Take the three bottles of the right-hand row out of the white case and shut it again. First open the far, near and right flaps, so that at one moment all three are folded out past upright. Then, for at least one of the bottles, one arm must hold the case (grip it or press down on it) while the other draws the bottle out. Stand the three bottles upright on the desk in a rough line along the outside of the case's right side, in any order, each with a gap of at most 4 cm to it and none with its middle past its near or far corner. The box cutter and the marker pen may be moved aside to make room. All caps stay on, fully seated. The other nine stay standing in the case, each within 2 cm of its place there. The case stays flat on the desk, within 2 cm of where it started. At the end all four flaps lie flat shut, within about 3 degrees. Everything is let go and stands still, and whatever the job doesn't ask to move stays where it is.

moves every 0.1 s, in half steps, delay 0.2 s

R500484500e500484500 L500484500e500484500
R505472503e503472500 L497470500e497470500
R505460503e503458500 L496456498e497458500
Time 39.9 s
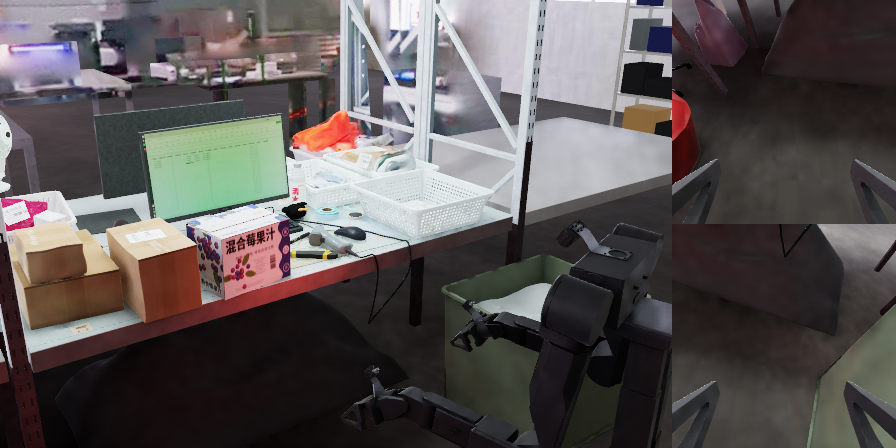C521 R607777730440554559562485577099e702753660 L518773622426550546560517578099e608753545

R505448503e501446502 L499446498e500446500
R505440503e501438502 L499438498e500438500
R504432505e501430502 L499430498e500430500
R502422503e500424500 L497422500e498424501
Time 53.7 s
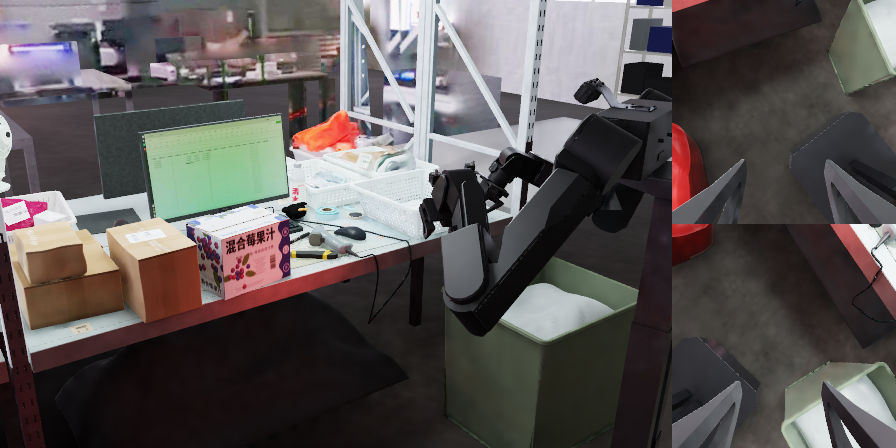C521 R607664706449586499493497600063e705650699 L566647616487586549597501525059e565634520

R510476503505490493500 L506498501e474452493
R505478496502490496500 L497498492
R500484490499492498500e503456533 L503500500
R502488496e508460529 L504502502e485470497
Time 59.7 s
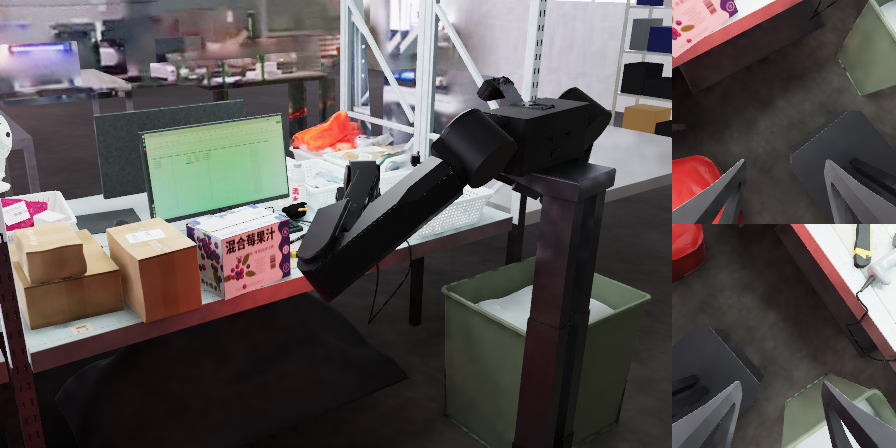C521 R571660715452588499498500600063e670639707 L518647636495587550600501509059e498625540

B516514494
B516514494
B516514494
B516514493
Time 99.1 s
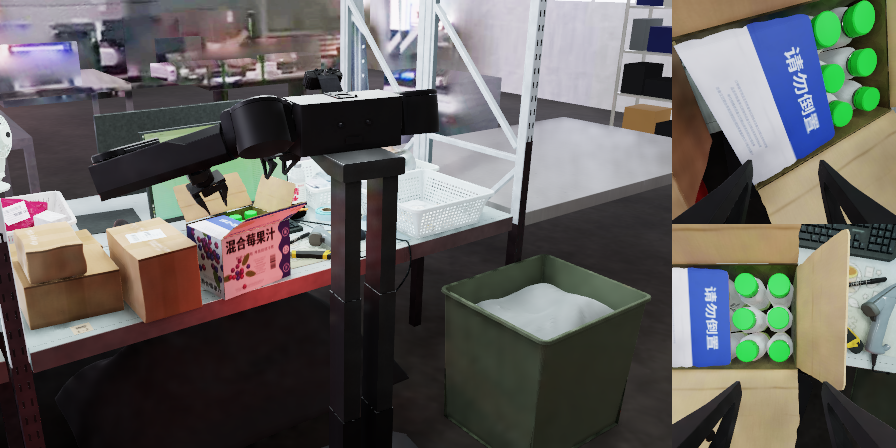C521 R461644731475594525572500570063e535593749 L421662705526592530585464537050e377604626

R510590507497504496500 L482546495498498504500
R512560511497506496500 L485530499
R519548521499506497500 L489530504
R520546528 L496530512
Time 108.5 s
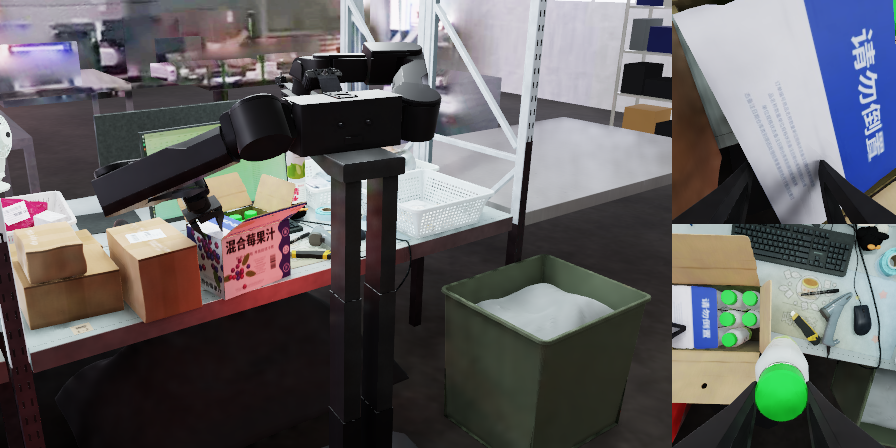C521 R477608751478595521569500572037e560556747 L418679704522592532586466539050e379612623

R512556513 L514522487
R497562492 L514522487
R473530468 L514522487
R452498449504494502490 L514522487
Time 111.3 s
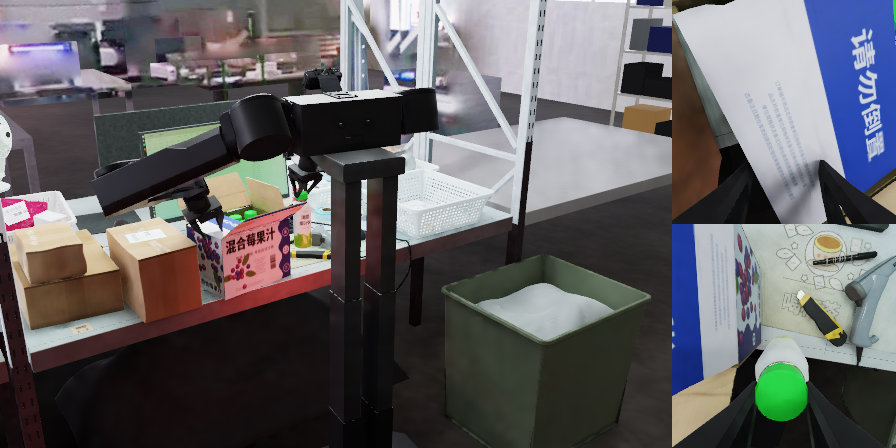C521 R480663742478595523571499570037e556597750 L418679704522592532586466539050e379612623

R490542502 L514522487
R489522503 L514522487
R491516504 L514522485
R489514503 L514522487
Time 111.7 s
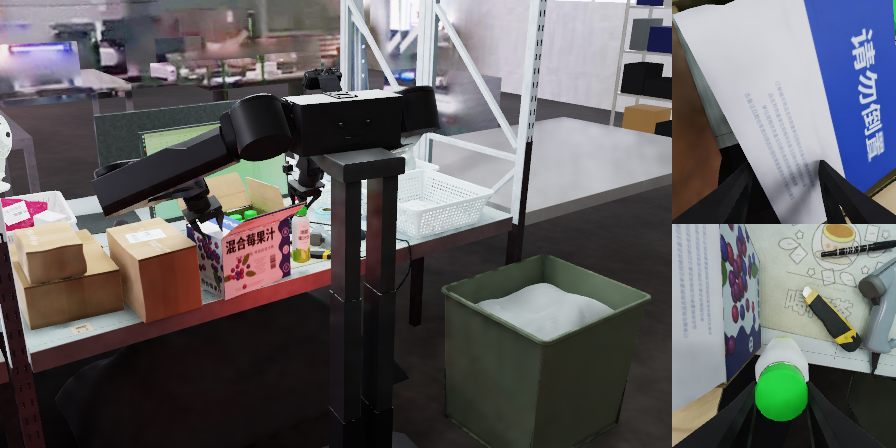C521 R480675741478595522572500570037e555605749 L418679704522592532586466539050e379612623

R490516502 L514522487
R493508501 L514522487
R490502502 L514522487
R489498503 L514522485
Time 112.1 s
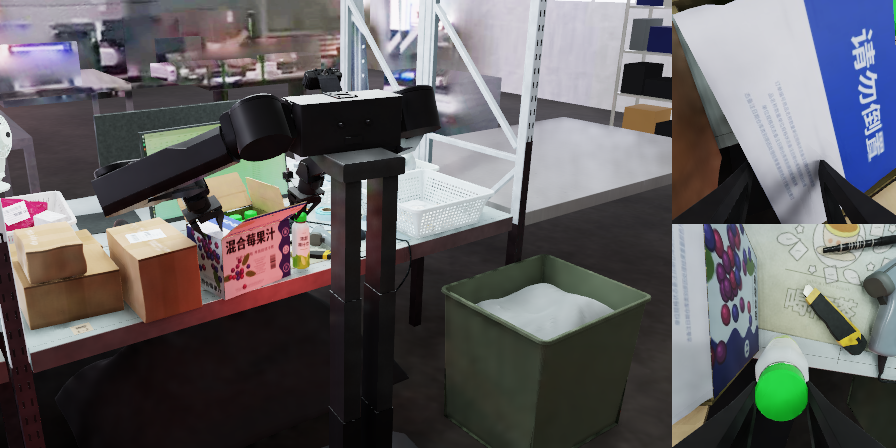C521 R480681741478595523572500569037e555609748 L418679704522592532586466539050e379612623

R488498505 L514522485
R492500503 L514522485
R491500504 L514522487
R492502503 L514522487
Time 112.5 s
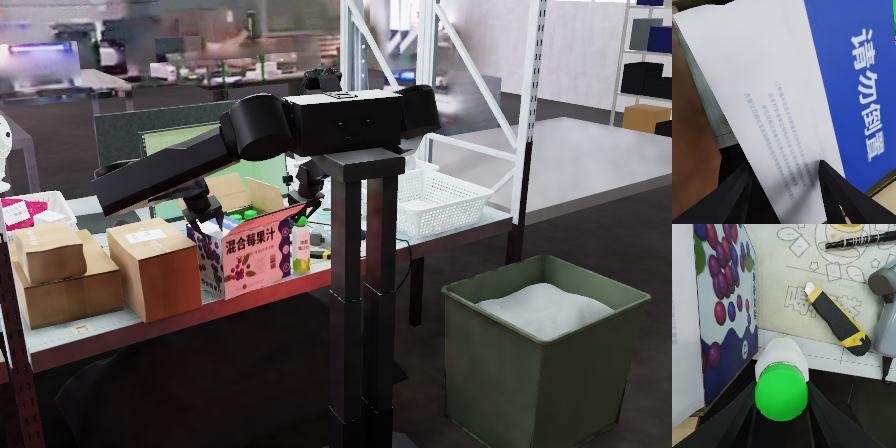C521 R480683741478595523572500569037e555610747 L418679704522592532586466539050e379612623

R492500503 L514522487
R496500500 L514522487
R496500500 L514522487
R496500500 L514522487
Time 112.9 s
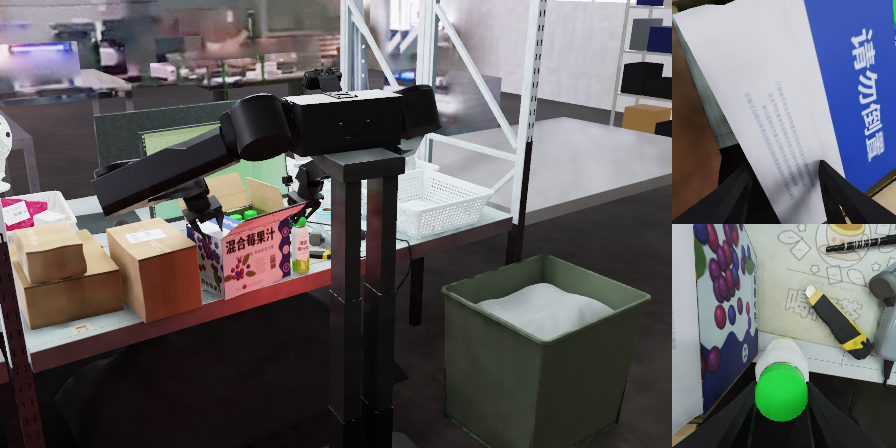C521 R479683742477594523572500570037e555611747 L418679704522592532586466539050e379612623

R496498500 L514522487
R496498500 L514522487
R496498500 L514522487
R496498500 L514522485
L514522485
L514522485
R496498498500500500525 L514522487
R496498498500500500525 L514522487
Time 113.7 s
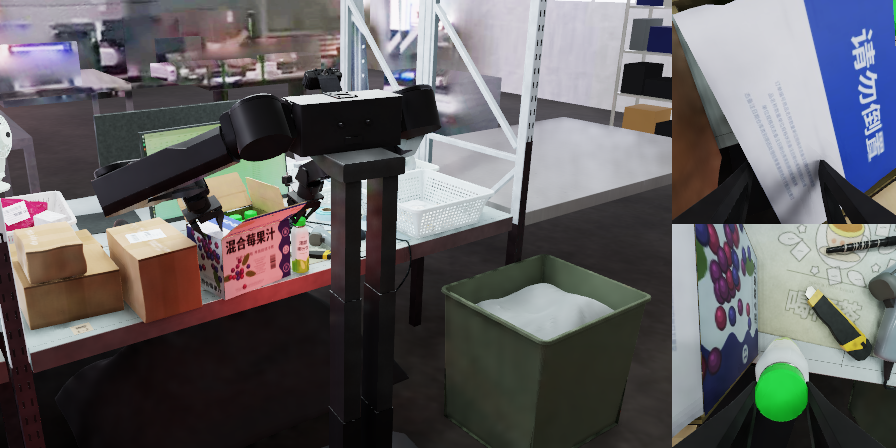C521 R479683742477594524572500570037e555611747 L418679704522592532586466539050e379612623

R496498498502498501518 L514522487
R493496496 L514522487
R494494495 L514520487
R494494495 L514520487
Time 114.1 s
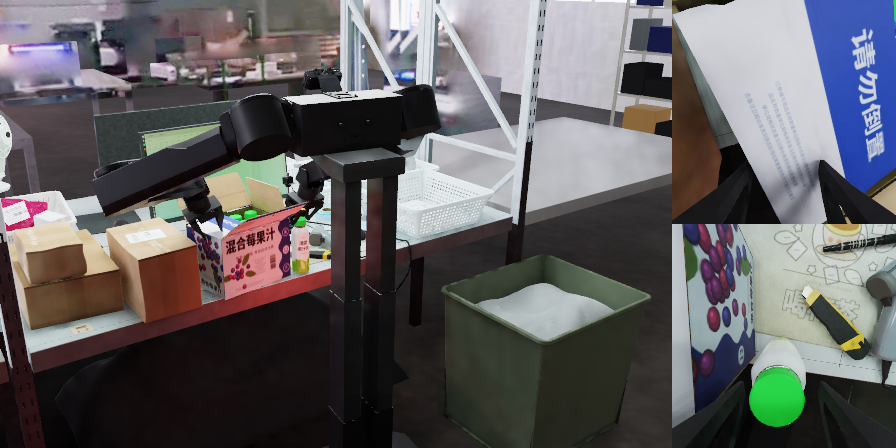C521 R479684743478594524572499569058e554611747 L418680704522592531586466539050e379612623

R494494495 L513518488
R496446495 L513518488
R496398495 L513518488
R492360498502496505500 L513518488
R496352500502496505500 L513518488
R503366499 L513518488
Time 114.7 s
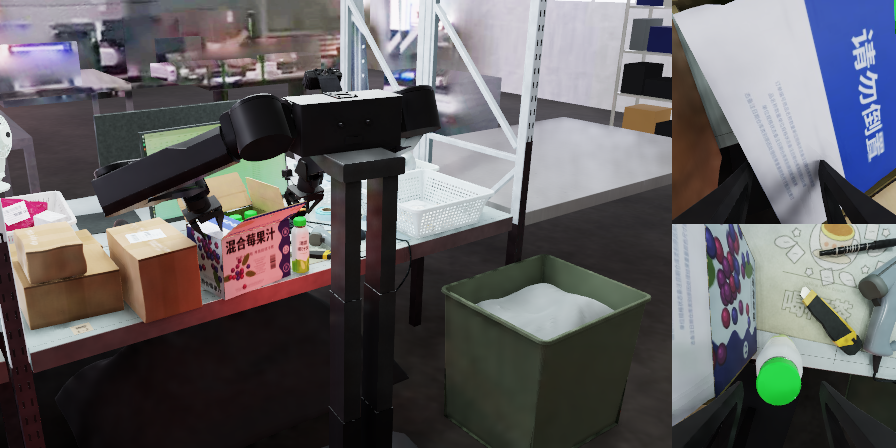C521 R479675742478595524572499569060e554605749 L418679704522592531586467539050e379612623

R504368502e514418507 L513518488
R475402496e485446503 L513518488
R449438490504500506500 L513518488
R433460477 L513518488
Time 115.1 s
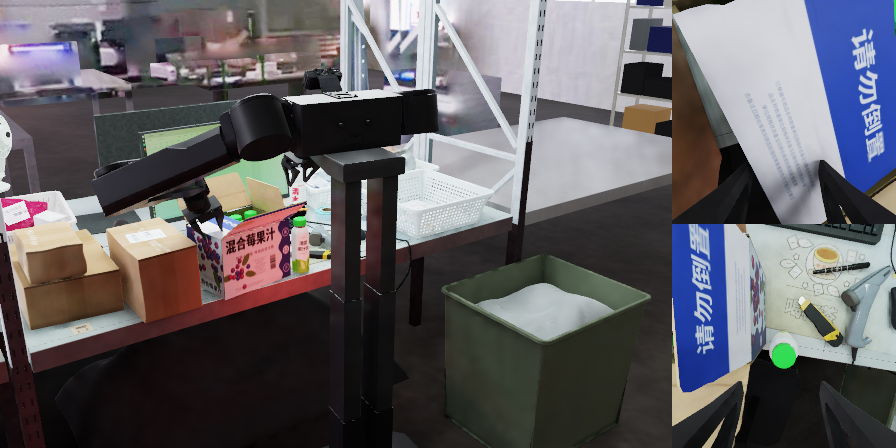C521 R477650743478595524572499570060e552590751 L418679704522592531586466539050e379612623

R425472480 L513520488
R428478492 L514520487
R430488491 L514520487
R453490492 L514520487
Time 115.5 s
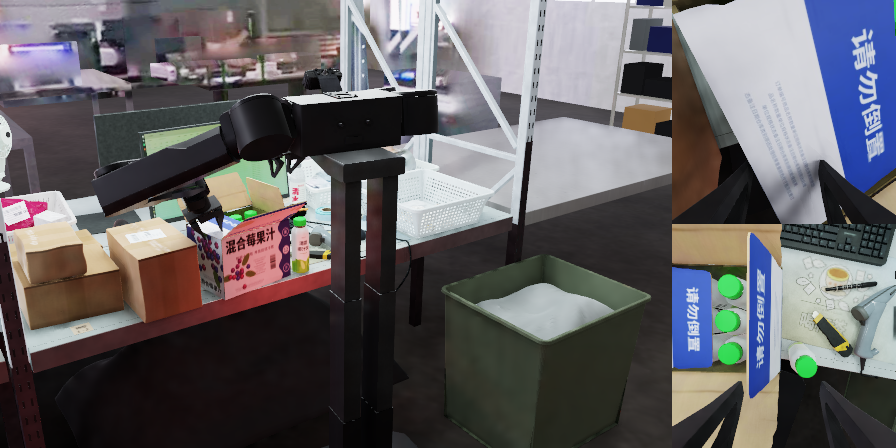C521 R465645739476594525570499571060e541587750 L418679704522592531586466539050e379612623

R452492493 L514520487
R445492494 L514522487
R428494488 L514522487
R448492487 L514522487
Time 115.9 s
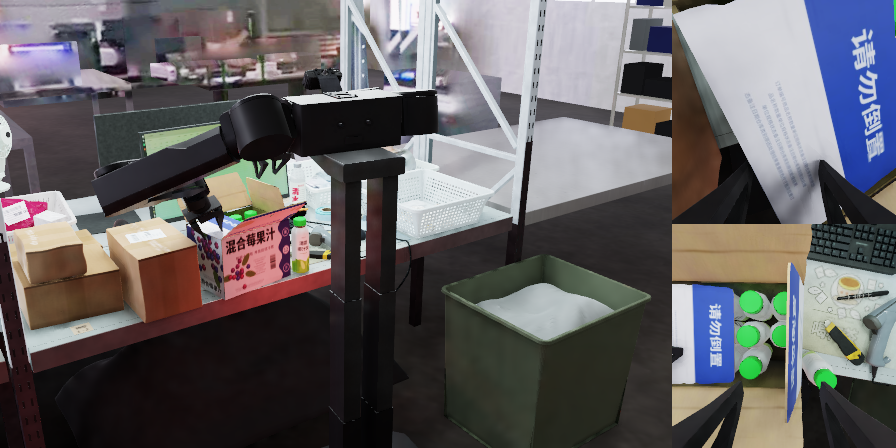C521 R454645737476594525571499570060e530587748 L418679704522592531586466539050e379612623

R468520497 L514522487
R478546504 L514522487
R478564500 L514522485
R495564502e497560492 L514522485
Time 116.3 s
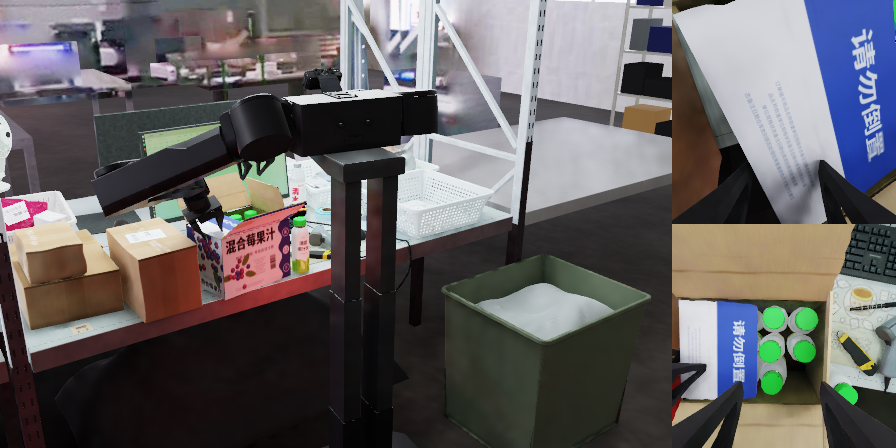C521 R443647735475594525571499571060e520589744 L418679704522592532586466539050e379612623

R519560521e524556501 L514522485
R536564527496504495500 L514522485
R546552546499506497500 L514522485
R543536551503506499500 L514522485
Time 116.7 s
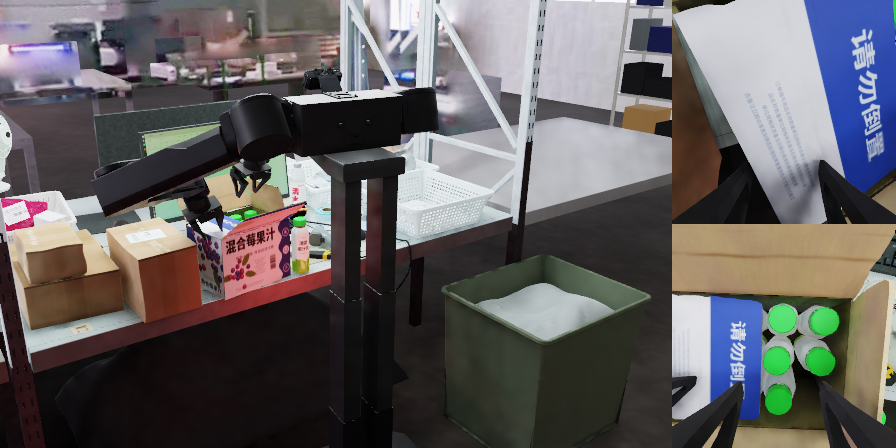C521 R441660733475594523569501572060e519600743 L418679704522592532586466539050e379612623

R544536545499508497500 L514522487
R537528537501506498500 L514522485
R526514529 L514522485
R520514522 L514522485
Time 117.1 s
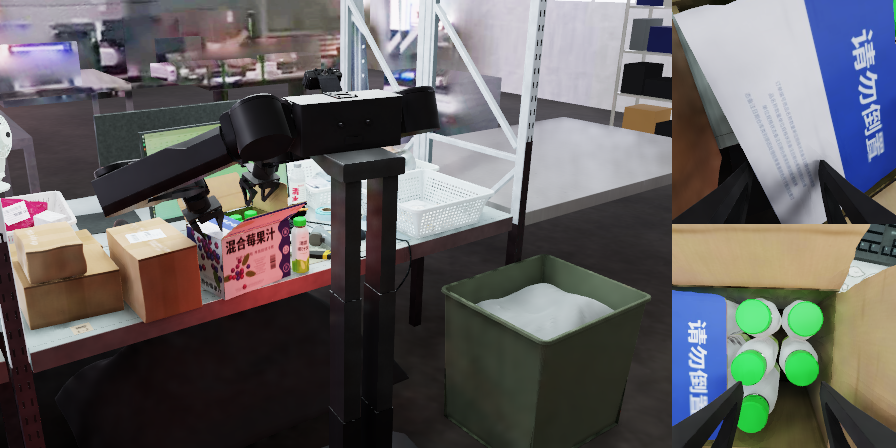C521 R446668739475594523570501572060e525605744 L418680704522592532586466539050e379612623

R515516514 L514522485
R516518513 L514522485
R514516512 L514522485
R514514516 L514524485
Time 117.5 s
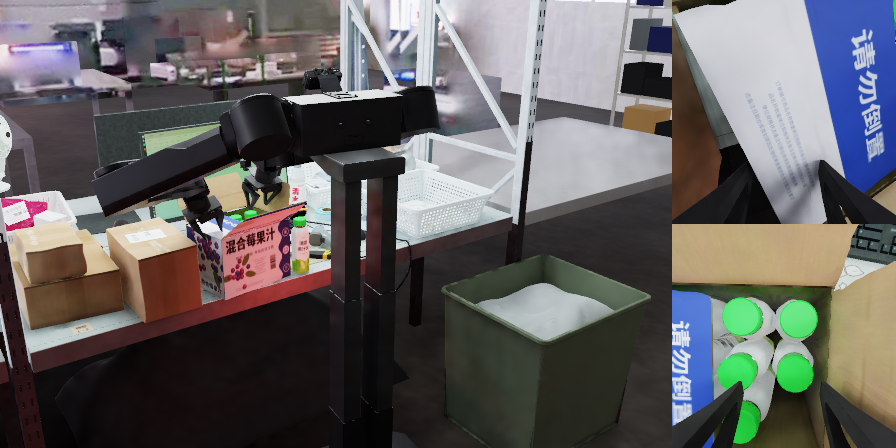C521 R447671740475594523570501571060e527608744 L418680704522592532586466539050e379612623

R515516514 L516524486
R516516513 L514524485
R516512513 L514522485
R513504514 L514522485
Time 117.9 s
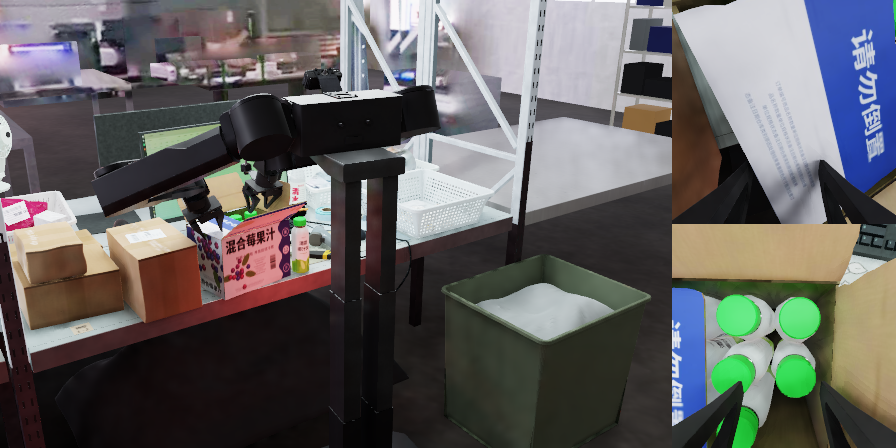C521 R447674740474594523570501571060e528610743 L418680704522592532586466539050e379612623

R512500515 L514522485
R512500515 L514522485
R512498515 L514522485
R513498514 L514522485
R512498513 L514522485
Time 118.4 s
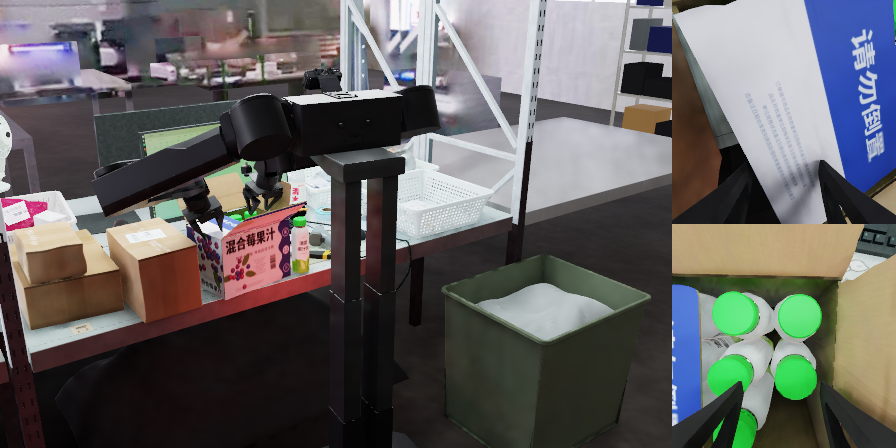C521 R448675740475594523570501571060e528611743 L418680704522592532586466539050e379612623

R507498508 L514522485
R501498503 L514522485
L514522485
L514522485
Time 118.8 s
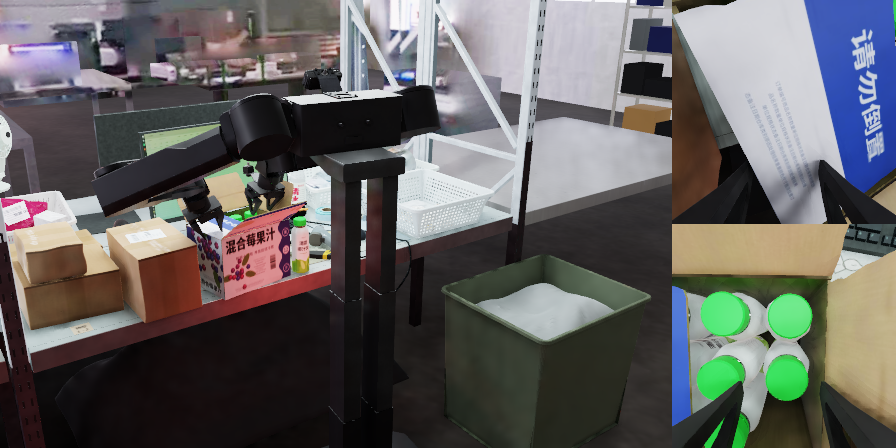C521 R449675741476594524571500571060e529611744 L418680704522592532586466539050e379612623

R502504501500500500487 L514522485
R504512502500500500487 L514522485
R505518503500502500493 L514524485
R507522504 L514524485
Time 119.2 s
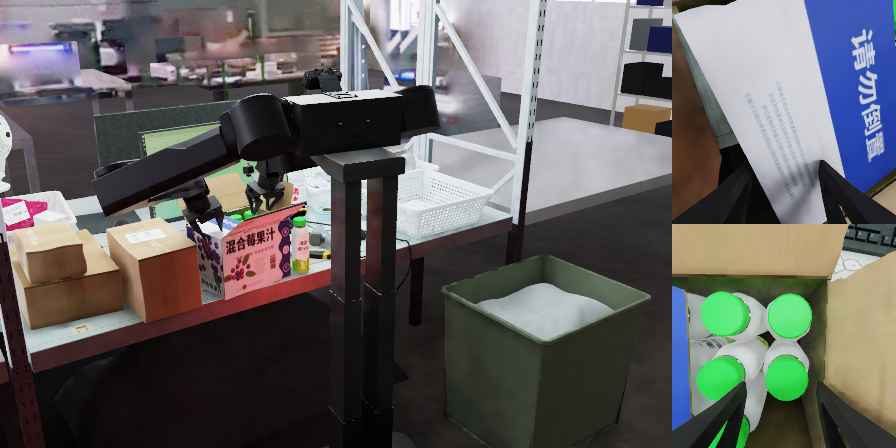C521 R449675742475594524571500571051e529611743 L418680704522592532586466539050e379612623

R506524501 L514524485
R503520504 L514524485
R504518502 L514522485
R503518499 L514522485
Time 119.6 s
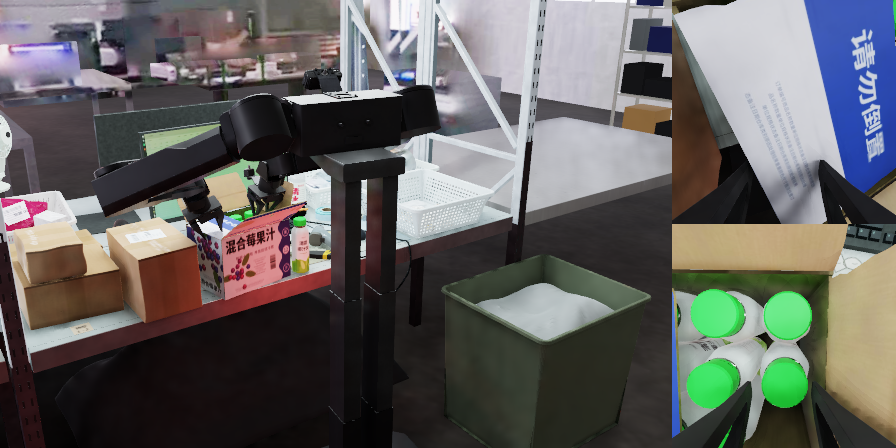C521 R449678742475594525571500570047e529613743 L418680704522592532586466539050e379612623

R503520499 L514522485
R501520498 L514522485
R501514498498500499479 L514522485
R499508497498500499479 L514522485
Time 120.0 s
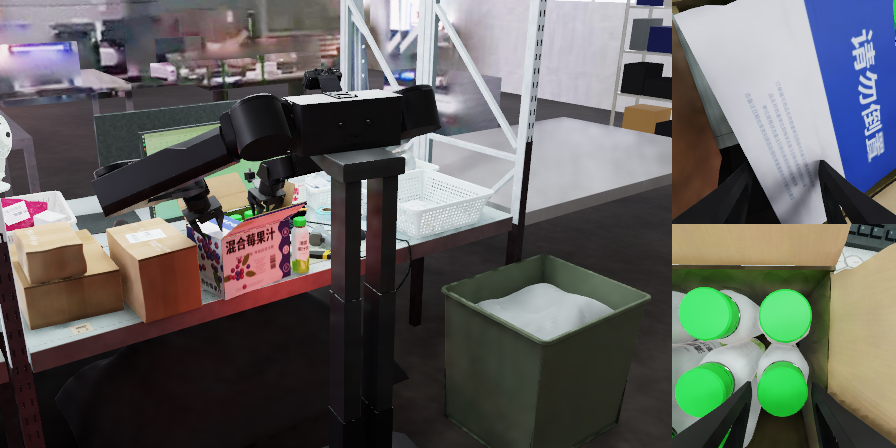C521 R450681742475594525571500570047e529614743 L418680704522592532586466539050e379612623

R499504497498500499489 L514522485
R501504498498500499489 L514522485
R498502499500500500489 L514522485
R500504500 L514522485
R501504498 L514522485
L514522485
L514524485
L514524485
L514524485
L514524485
L514522485
R501482498 L514522485
R500460500 L514522485
R496424498 L514522485
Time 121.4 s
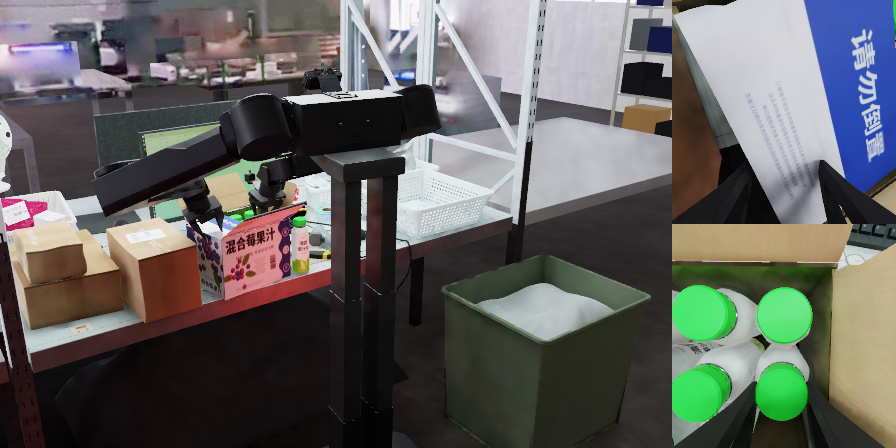C521 R450682742475594524571500570037e529614743 L418680704522592532586466539050e379612623

R489392499 L514522485
R484360505504496506490 L514522485
R486352506503496508490 L514522485
R487350503503496508490e507412517 L514522485
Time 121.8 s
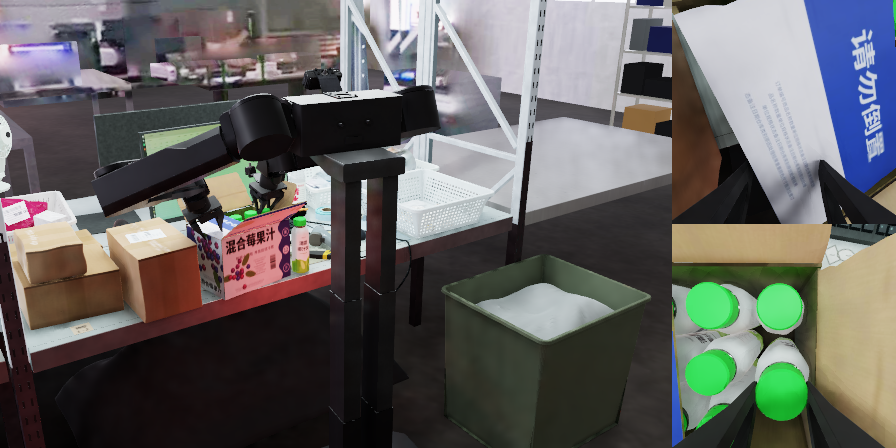C521 R451673742480595523572498569037e529608744 L418680704522592532586466539050e379612623

R490352502503498508490 L514522485
R487352500506496510490 L514522485
R489348499504496509490 L514522485
R492348498504496506490 L514522485
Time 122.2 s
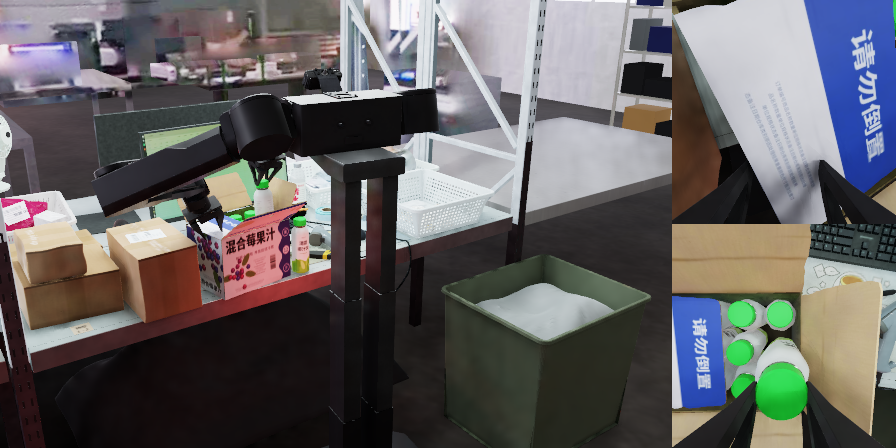C521 R451650742480595523572499569037e529592747 L418680704522592532586466539050e379612623

R494352499504496506490 L514524485
R501354503504496506490 L514524485
R508356506504496506490e530382486 L514524485
R536380532504498506490e563396492 L514522485
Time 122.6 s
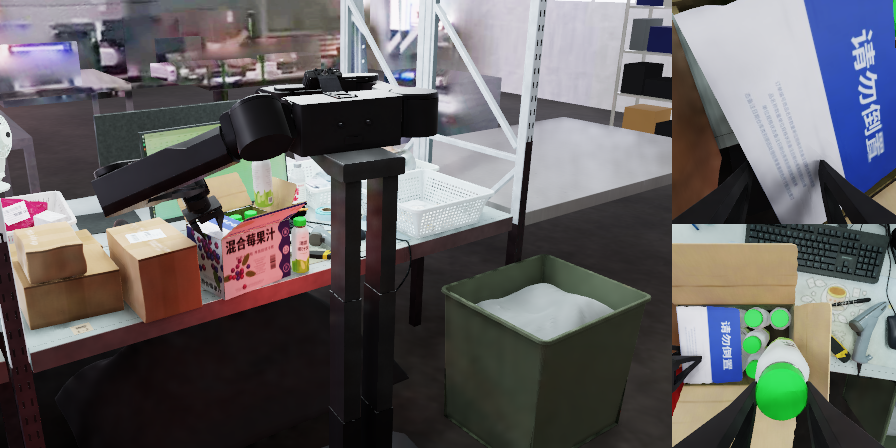C521 R450626743480595523572498569037e530574747 L418680704522592532586466539050e379612623

R561400560508500506490 L514522485
R575446565504504505490 L514522485
R568474551 L514524485
R555482533e567470496 L516524486
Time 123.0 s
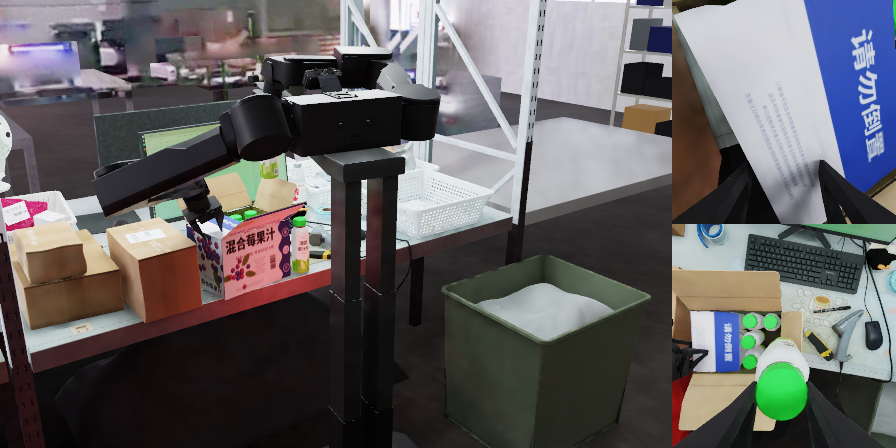C521 R458607751478594524572499569037e540559746 L418680704522592532586466539050e379612623

R533482515501494503490e545462491 L514524485
R541480525 L514522485
R543490531504498505490 L514524485
R557502538 L514524485
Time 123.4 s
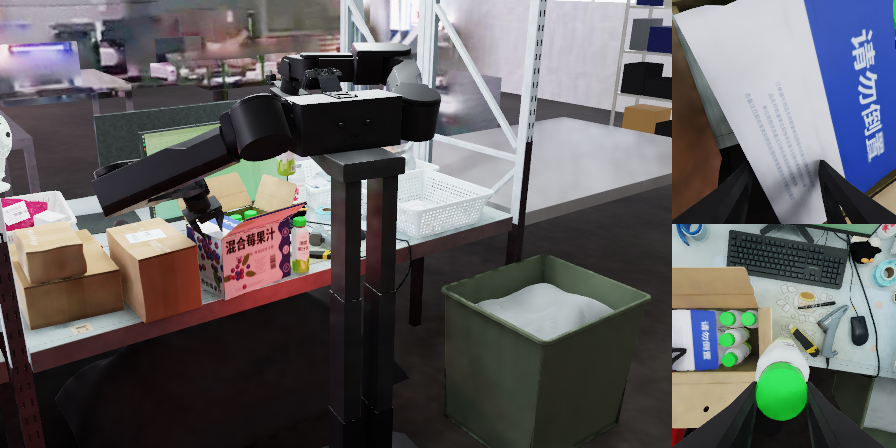C521 R468608760478595523572499569037e553557747 L418680704522592532586466539050e379612623

R539530520 L514524485
R512552499 L514522485
R495566479500492500490e493530510 L514522485
R471534456500492500490e470512505 L514522485
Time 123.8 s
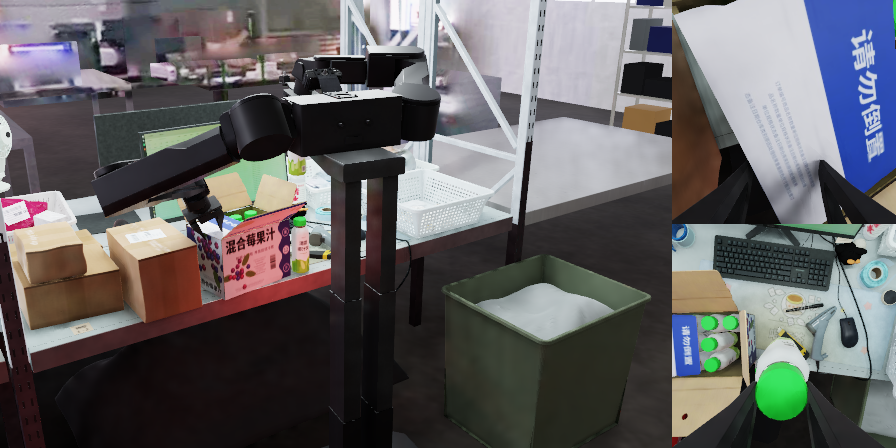C521 R477613768477594525574500567037e561559748 L418680704522592532586466539050e379612623

R452500440 L514522485
R423480422503488504490 L514522485
R441480436503486504490 L514522487
R449480442501490503490 L514522485
